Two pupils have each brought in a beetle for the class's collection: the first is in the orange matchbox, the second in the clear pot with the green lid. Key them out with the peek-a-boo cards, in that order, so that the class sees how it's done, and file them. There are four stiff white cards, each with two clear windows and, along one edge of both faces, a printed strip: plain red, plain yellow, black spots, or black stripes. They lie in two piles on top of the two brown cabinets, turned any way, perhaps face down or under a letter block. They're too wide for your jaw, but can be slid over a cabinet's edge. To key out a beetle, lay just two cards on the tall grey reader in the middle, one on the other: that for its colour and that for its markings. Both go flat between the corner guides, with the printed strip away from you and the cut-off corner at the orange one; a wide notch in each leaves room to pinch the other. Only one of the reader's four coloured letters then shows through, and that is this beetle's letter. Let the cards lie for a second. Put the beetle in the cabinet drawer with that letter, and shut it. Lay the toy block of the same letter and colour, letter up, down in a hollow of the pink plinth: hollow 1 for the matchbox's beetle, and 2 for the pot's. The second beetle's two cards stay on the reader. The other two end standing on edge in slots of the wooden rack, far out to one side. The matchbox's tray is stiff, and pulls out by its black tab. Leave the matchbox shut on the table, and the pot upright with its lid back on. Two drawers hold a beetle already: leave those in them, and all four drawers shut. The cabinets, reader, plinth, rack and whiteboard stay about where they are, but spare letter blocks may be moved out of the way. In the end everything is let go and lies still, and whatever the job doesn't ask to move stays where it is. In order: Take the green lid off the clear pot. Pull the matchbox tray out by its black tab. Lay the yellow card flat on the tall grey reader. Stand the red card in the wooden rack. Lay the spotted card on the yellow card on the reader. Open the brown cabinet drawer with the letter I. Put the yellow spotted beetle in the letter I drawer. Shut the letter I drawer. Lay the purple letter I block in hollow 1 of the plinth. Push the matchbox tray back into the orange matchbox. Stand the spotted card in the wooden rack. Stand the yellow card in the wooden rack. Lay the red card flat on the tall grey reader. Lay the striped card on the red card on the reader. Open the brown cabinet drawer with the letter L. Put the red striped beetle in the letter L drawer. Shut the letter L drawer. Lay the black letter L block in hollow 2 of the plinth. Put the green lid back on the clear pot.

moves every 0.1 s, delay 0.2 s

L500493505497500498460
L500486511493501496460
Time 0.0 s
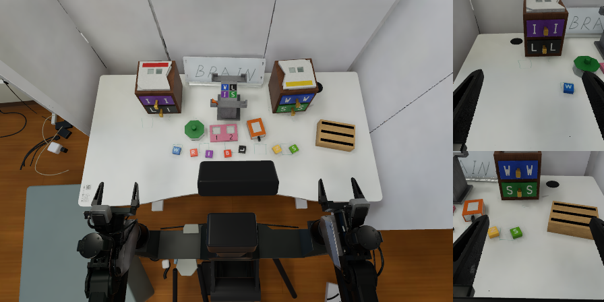C572 R586686288497511599600501503098 L421682287500508600600505500098

L502480525486501494461
L505480537481502493479
L505489543481500494491
L508497543482501496500
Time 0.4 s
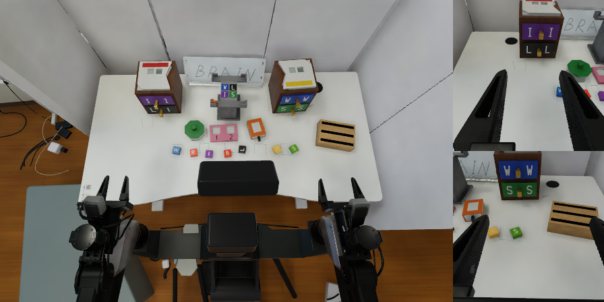C572 R586686288497511599600501503098 L422675292502515599600498498050

L512502540483502497500
L518506539485504498500
L515509539487501499500
L515512538488501499500
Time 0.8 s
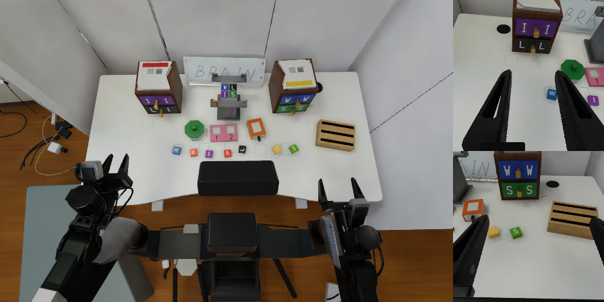C572 R586686288497511599600501503098 L425670308505535594600490499045

L517515536488501500500
L517517535489500501500
L519518534489501501500
L520522532490501501500
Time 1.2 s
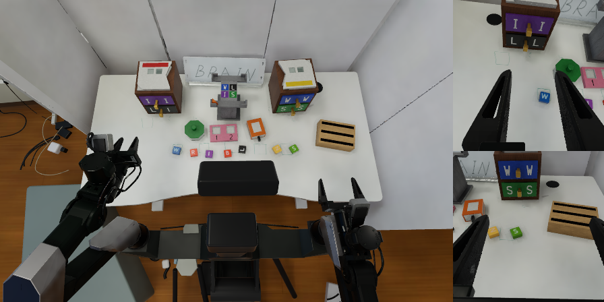C572 R586686288497511599600501503098 L430672320506545589599489500045

L520524531490500501500
L520526529490500501500
L520527527491500502500
L521529525492500502500
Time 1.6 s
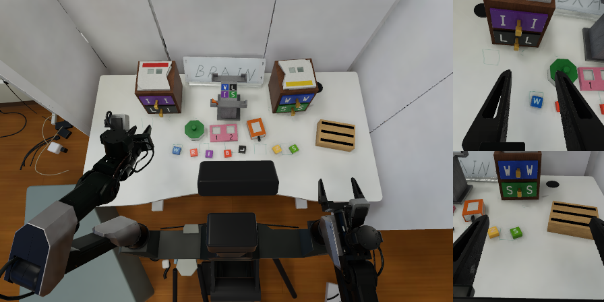C572 R586686288497511599600501503098 L437678332506554584599488500045

L522530524492501502500
L522532522492501502500
L522533520492500503500
L522534518493500503500
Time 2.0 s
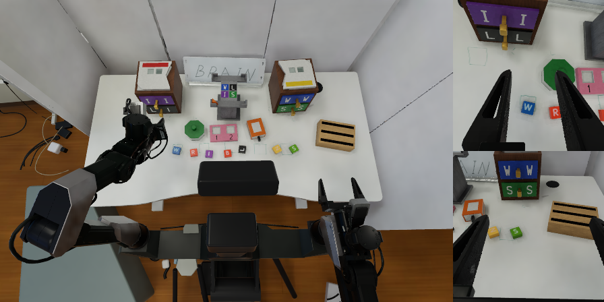C572 R586686288497511599600501503098 L445686341506561579599489501045

L522535516493500503500
L521537515493500503500
L522537514493501503500
L521538511494500503500
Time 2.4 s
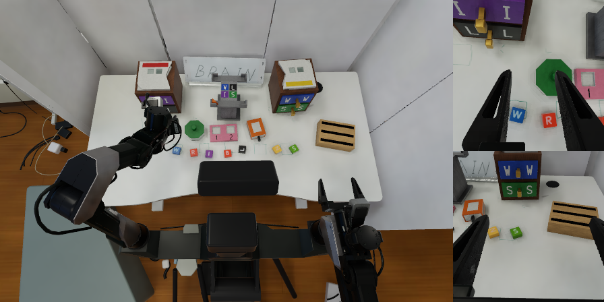C572 R586686288497511599600501503098 L453696348504567575600492503045

L521539509494500503500
L520540508494501503500
L519539506495501504500
L516536504495500504500
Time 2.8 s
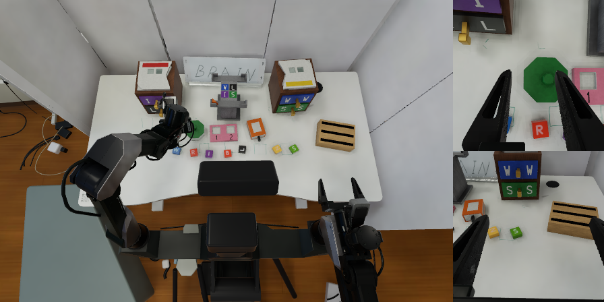C572 R586686288497511599600501503098 L461708353502571570600494503045

L514531502496500503500
L510525501497500502500
L508520500497500502500
L505517500
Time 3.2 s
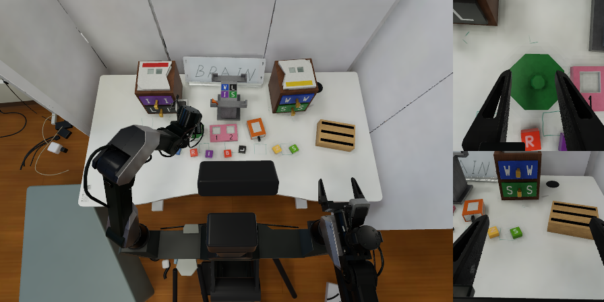C572 R586686288497511599600501503098 L467720355500575567600498503045

L503515500
L502513499
L501512498
L501512498
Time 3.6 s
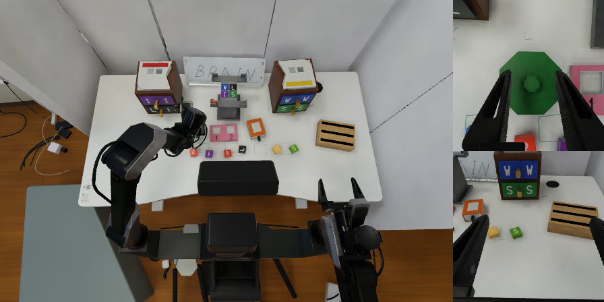C572 R586686288497511599600501503098 L469724355500575566600498503045

L500512498498500502500
L500512497
L500508498
L500505499
